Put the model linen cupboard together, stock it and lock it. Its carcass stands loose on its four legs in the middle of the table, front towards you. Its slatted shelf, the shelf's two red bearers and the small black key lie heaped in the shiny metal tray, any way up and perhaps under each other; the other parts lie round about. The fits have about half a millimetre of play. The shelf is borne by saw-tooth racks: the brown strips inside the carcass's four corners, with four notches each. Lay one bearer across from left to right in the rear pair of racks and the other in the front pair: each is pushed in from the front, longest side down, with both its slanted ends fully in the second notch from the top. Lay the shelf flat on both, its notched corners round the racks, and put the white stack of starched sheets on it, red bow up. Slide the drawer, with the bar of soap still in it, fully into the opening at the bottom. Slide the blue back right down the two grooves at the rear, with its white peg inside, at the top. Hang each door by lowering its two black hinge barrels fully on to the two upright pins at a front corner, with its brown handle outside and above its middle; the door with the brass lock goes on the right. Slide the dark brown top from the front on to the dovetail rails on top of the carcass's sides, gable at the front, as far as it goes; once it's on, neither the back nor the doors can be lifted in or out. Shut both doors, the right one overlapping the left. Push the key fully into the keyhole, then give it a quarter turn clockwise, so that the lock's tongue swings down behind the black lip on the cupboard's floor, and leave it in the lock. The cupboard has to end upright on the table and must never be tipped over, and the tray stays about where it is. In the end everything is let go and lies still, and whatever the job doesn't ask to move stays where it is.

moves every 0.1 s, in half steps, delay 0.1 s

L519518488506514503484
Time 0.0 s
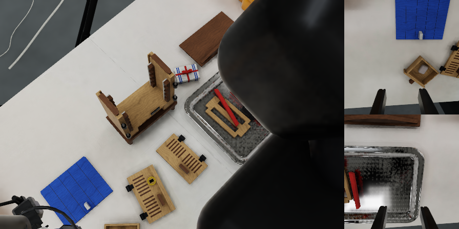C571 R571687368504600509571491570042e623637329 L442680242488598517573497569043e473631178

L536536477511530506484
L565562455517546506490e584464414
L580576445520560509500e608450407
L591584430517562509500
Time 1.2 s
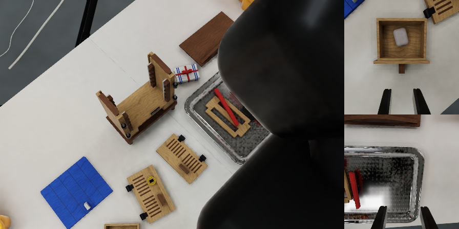C571 R571687368504600509571491570042e623637329 L468704225500588547600498504028e502618158

hold
L500524511
L498548521501502499500
L500554523
L498546521
L500534514
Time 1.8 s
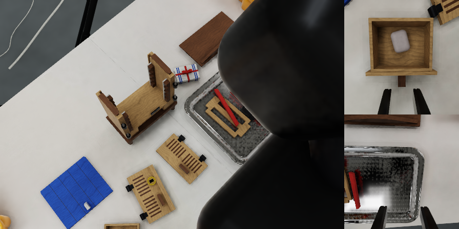C571 R571687368504600509571491570042e623637329 L468713228501588547600498503028e501624161

L498522510
L498518507
L498518507
L498510504501500501473
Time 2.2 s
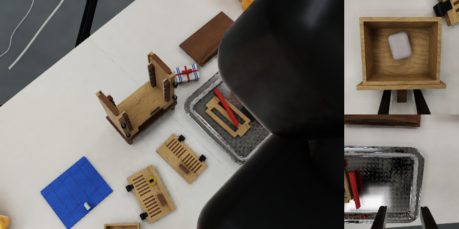C571 R571687368504600509571491570042e623637329 L468718230501588547600497503028e500628164

L499504501501500501473
L499500499500500500486
L500500497500500500489
L500502497500500500489
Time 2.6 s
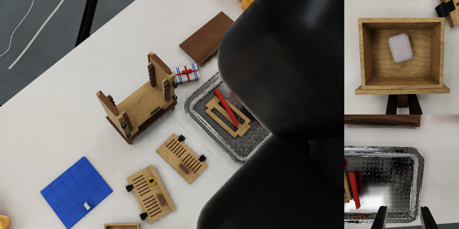C571 R571687368504600509571491570042e623637329 L468718231500588548600498503012e500628164

L500502497500500500489
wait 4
R473500492497504511500 L500474497
R449498485494506523500 L500448497
R417496471491512539500e500506489 L511424526494488494490
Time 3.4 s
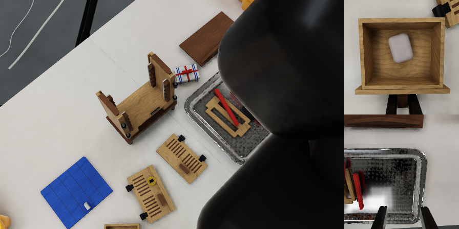C571 R568687367499600508572495569042e622638328 L468715230501588548600498503012e500628164

R399496461488516548500e505506479 L523414553489474486490
R409498437485514551500 L536428593490468484490
R418498421483514552500 L546452611489464486490
R438496404479516550500e519518390 L560472623493466490490
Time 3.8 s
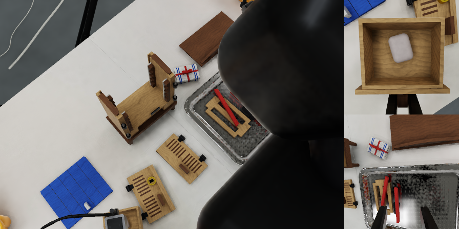C571 R547686355461592500574531559042e623641316 L476701244501593538595487529012e499635171

R450494393478514552500e522506373 L561480624494470497490
R463498380473512550500 L567492622497474503490
R467498373471512550500 L570498625501476507490
R470496379471512547500 L574508618504478510490e525546604
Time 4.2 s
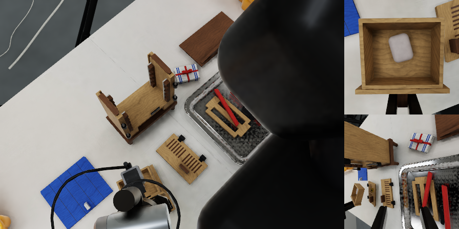C571 R538684335433574491562562547042e626642295 L486699265492594534587490547012e500650190

R473498385471510545500e524452410 L573512616507478513490e523534597
R481500413478508532500e532456455 L571518609510480516490
R493504435483504519500 L571518606512480516490
R496500467491502511500 L549516586510486513490
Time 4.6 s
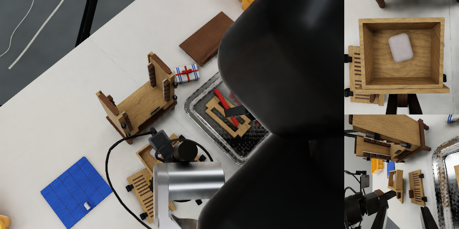C571 R532683314414548484542585531042e630635278 L501703290474590536577497564012e507657210

R499502490e522486520 L527510571505492509490e490506562
Re530486535 L498504552504496504490e459502550
R503504497 L479500542
L480500519
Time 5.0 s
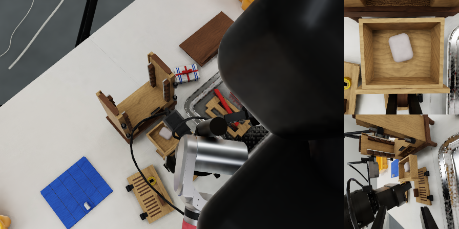C571 R532683312413547484541586530042e633632280 L503704301470588537575497566012e507658220

L491498508
hold
hold
hold
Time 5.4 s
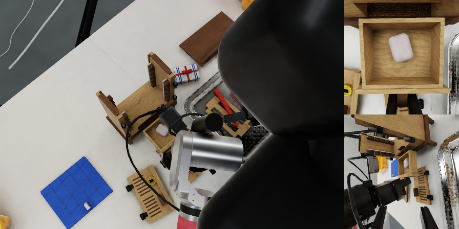C571 R532683313413547484541586530042e633632280 L502704301470588537575497566012e506658222

hold
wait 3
L496500504
L491500505499500501490
L489500508
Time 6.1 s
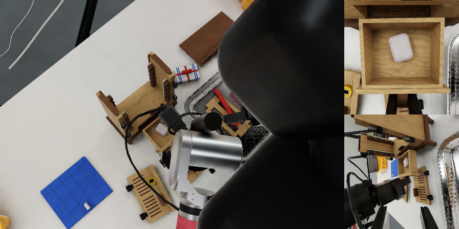C571 R532683313413547484541586530042e633632280 L501704302470588537575497566012e505658223

L490500507497498503490e461496518
L493502507e456496517
L491502505
L496504501
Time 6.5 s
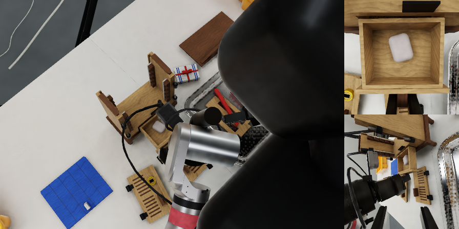C571 R532683313413547484541586530042e633632280 L500704304468588536574499567012e500658226

L499502499
hold
hold
L497500500500502500509
hold
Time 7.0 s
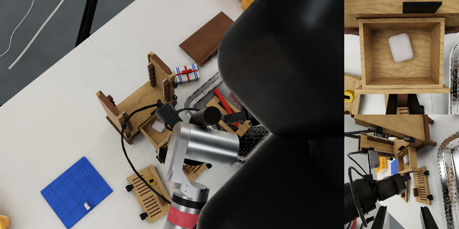C571 R532683313413547484541586529042e633632280 L500705304469588536575499567012e499658226

L497500503
L496500504e472496508
L494500503e464494509
L493500501
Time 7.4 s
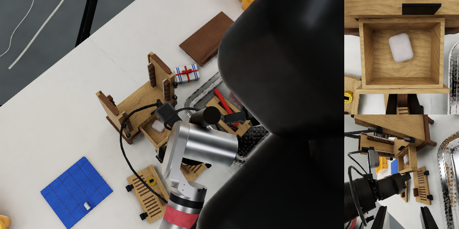C571 R532683313413547484541586529042e633632280 L499704304469588536575499567012e497657226

L494502503
L496502504
L494500508e477494511
L491498511e473492515
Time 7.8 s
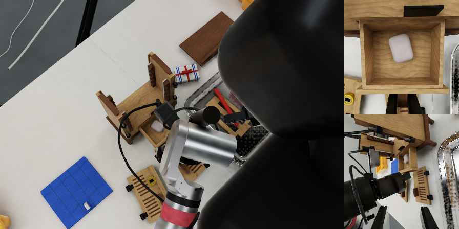C571 R532683313413547484541586529042e633632280 L499705305469588536575499567012e495657227

L488498514
L487498515
L491500508
L497500503e489496505
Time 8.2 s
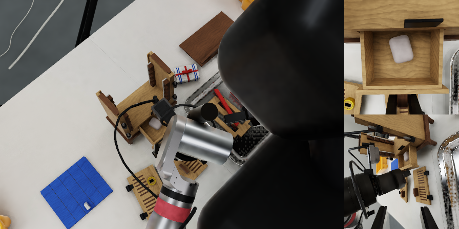C571 R532683313413547484541586529042e633632280 L497705307469588536575499566012e491656229

Le490496504
hold
hold
hold
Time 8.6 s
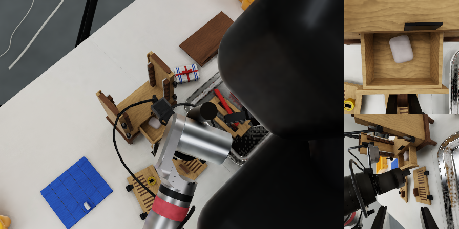C571 R532683313413547484541586529042e633632280 L497704307469588536575499566012e490655230

L494502508
L488500517500498500500
L483498522
L478496526
L468496536e470484529
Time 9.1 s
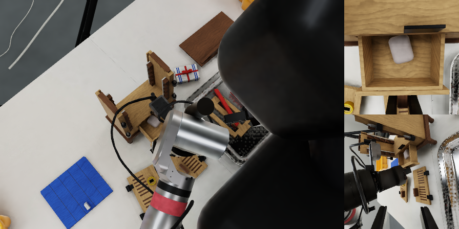C571 R532683313413547484541586529042e633632280 L495705309469588535575499567012e489655233

L462494542e462480536
L457492542504500504514
L465496533501498501506
L478500521
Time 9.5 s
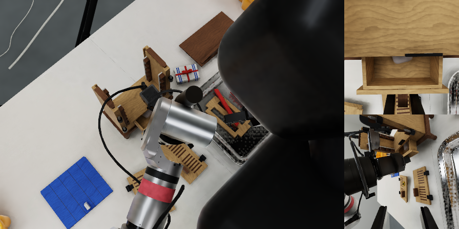C571 R532683313413547484541586529042e633632280 L488705317468588536574499567022e484652238

L488498514
L494498508e480488511
L493500510e476486512
L491500505
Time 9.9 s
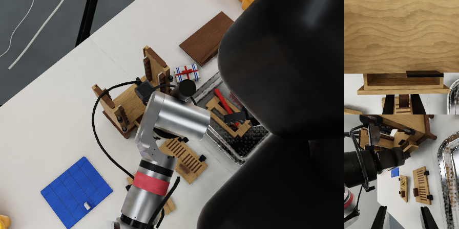C571 R532683313413547484541586529042e633632280 L486705319468588536574499567019e482650241

hold
hold
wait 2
L498500504
L494500508
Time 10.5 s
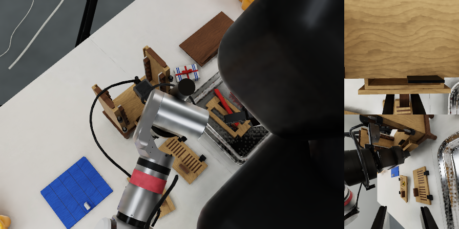C571 R532683313413547484541586529042e633632280 L486705319468588536574499567019e481649242

L494500511
L494498511
L495498513e487488512
L494498514e484486515
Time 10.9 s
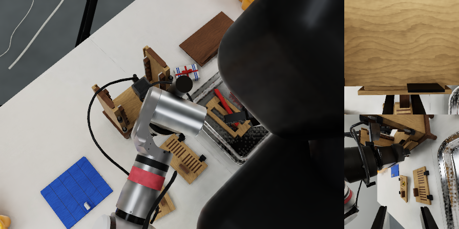C571 R532683313413547484541586529042e633632280 L485705321469588536574499568019e480648243

L490498513
L490500510
L494500506
L497498506
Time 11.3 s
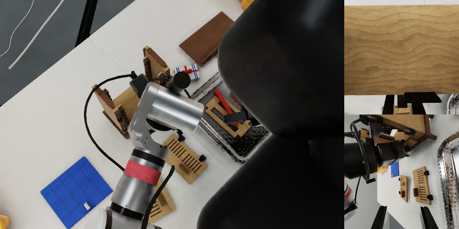C571 R532683313413547484541586529042e633632280 L484705323468588536574499567019e478647245

L497496506
L496496504
L496496504
L496496504
L496496504
L496496504
R490506515506500489480 L510490490501500501506
R480514531512502475480 L525484474501500501506
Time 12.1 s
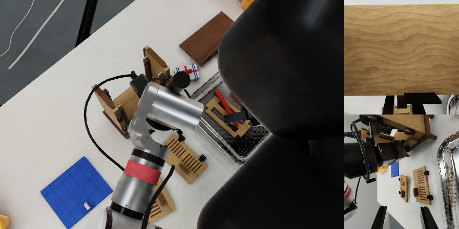C571 R532684313414549485543585529039e632633281 L484704323468588536574499567019e478647245

R464516549522502462488 L541466450
R459520559526502452500e449560563 L545450434496500496500
R464518554528502451500e435564568 L539448407493500493500
R476520542529500450500 L529456380492498491500e470502431
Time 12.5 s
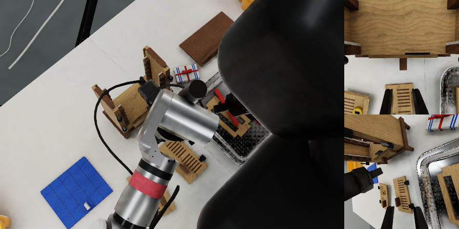C571 R527690324437578498571559540023e623643291 L492694310469589535574499568024e476648236

R494520523525500448500 L490464371490496490500e448488414
R504518510522500448500e425536564 L459464376492498491500
R523520495519498448500e438524562 L426466385492496494500
R534522487521496447500 L416468392490496493500e424434392
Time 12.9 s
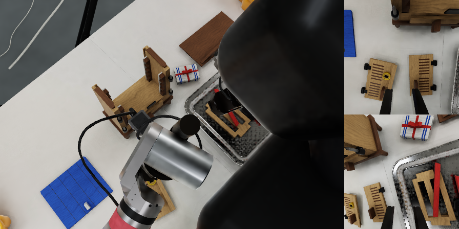C571 R529696327472595512587520546023e609651302 L485686286475592529572498569024e466643219

R531518484514498459500 L406470399492496494500e420408391
R520512483508498473500e467506526 L400468402493496496500
R513506493505500485500e487500529 L404472403492496494500
L407472406492496494500
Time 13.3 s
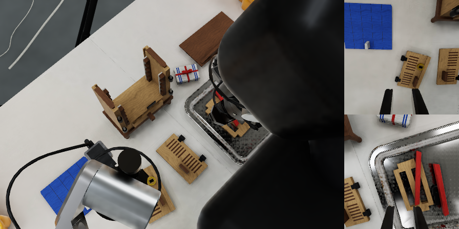C571 R535699325493598519588497547023e602654307 L466680267479595525571497571024e455626198

L429480426493496496500e483398425
L447486445493496498500e493420452
L477494470
Re503498514 L493500487
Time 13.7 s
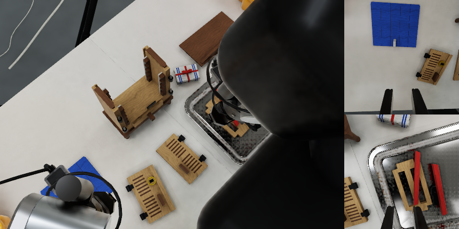C571 R534699325493598520588497547023e601654309 L455676257480596522570498572024e452611187

Re503498514 L503504494
L503504494
L503504494
L503502494
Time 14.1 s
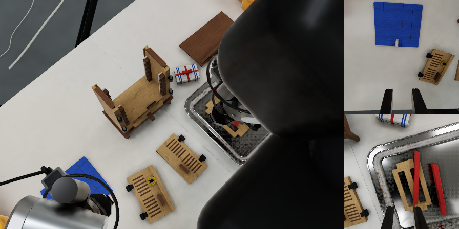C571 R535699325494598520588496547023e601653310 L455676257480596521569498572024e452610186

L503502497
hold
hold
hold
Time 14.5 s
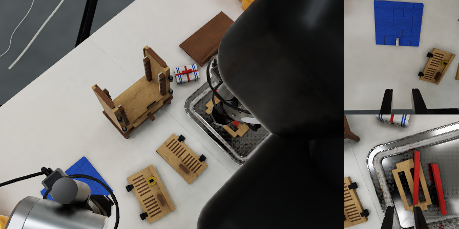C571 R535699325494598520588496547023e601653310 L455677256480596521569498572024e452610186

hold
R517518495
R534538489501500501500
R550554485
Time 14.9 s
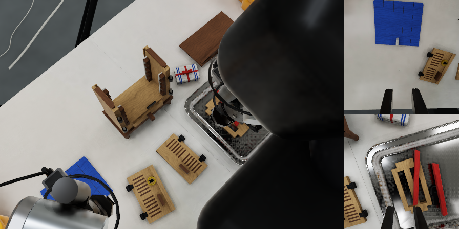C571 R536701324493598520588497547023e604652310 L455677256481596521569498572024e452610186

R554560484501498501500
R538554494
R521544499
R503528506
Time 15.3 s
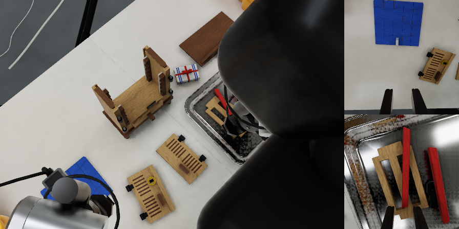C571 R544712322492598521588497548023e615649308 L455677256481596521569498572024e452610186

R501520504
R498516504
R497514506
R494512506
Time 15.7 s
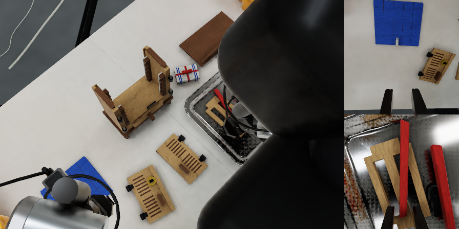C571 R545716323492598521588497548023e615649308 L455677256481596521569498572024e452610186

R494512506
R497508503500500500478
R499502501500500500478
R497500500500500500490
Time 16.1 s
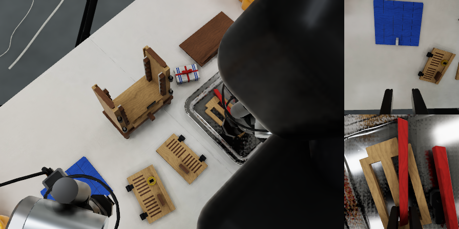C571 R544718324493598521588496548010e614649308 L455677256481596521569498572024e452610186

R497500500500500500491
R497500500500500503491
R497500500500500503491
hold
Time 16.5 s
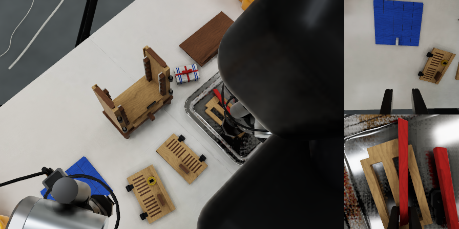C571 R544718324492597521588497548010e614649308 L455677256481596521569498572024e452610186

hold
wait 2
R500470500 L514498520502508490500
R500442500 L529496542502518482500
R481426507507478507491 L549488572502532470500
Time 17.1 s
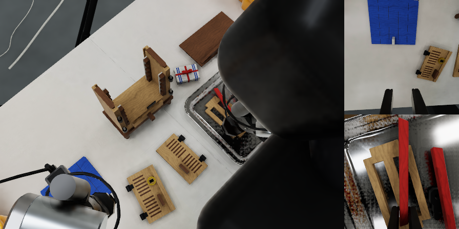C571 R544714324492598521588497548010e615649309 L457677259486597522572495569024e451612189

R464426512514456514491 L566484592502542462500
R452442513519442520491 L574470603502548462500
R447460514522434523491 L579460599501552463500
R452468513526434522491 L583448595499558470500
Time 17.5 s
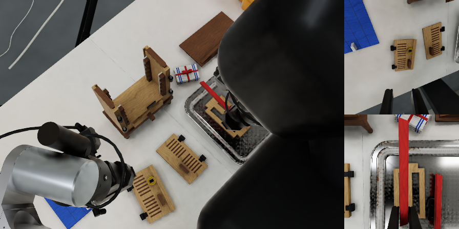C571 R535701326470592525563499578010e619644318 L473671278522595520587471539024e448620212

R453470512529436522491 L584442591496560476500e491484653
R456470506532438522491 L587442588495564486500e502464664
R459468506536440523491 L583444584493564493500
R462468501539442523491 L586456584492560500500
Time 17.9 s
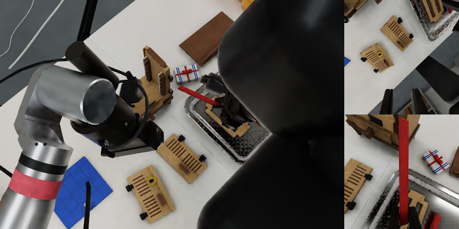C571 R525694328444578526524486596010e624636329 L491660295539592501592461499024e450617243

R466470499543444522491 L583466584490554504500
R468470495546448525491e520478506 L564478564493542507500e557436614
R468468492548450526491e520484498 L541486546496528507500
R472464485550456527491 L518496524497512503500
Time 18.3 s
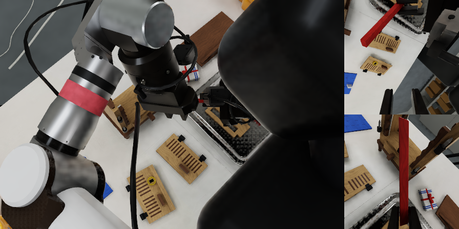C571 R517687327421557522492455589010e628631331 L504655308533593485589464473024e460609266

R472458482553460527491 L507498507
R475448460553464527491 Le489468500
R478438446553468529491 Le486460500
R487446446536478521491 L491500503
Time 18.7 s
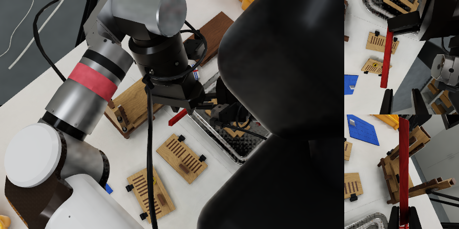C571 R512677321408535516484425564010e631631327 L505655309534593483589463472024e462606270

R495460457524488513491
R496474476511496509491e506504475
R499494493 Le494476500
Le494476500
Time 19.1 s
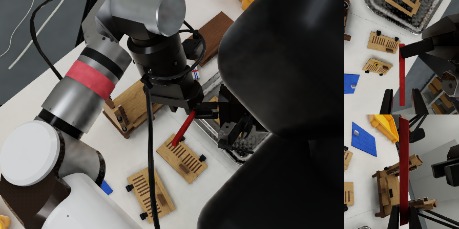C571 R511670313404524513486415551010e633633319 L505655309533593483589463472024e461604270

L496498501
hold
hold
L504516490
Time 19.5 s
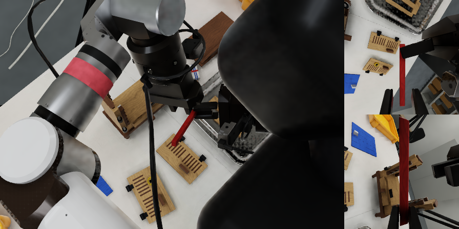C571 R511670314404524513486415551010e633633319 L505655309533593484589463472024e460602269

L509532480504498499500
L510540479
L509538483e492494494
L509528489e496484501
